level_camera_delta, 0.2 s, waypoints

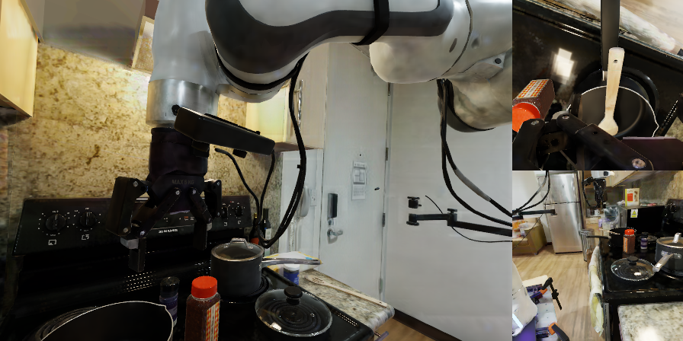R -105 116 286, -3 100 1, -55 0 -84, 88. Camera 447, 0 -2 100, 100 -5 0

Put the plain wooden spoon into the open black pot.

R493507504503501503500
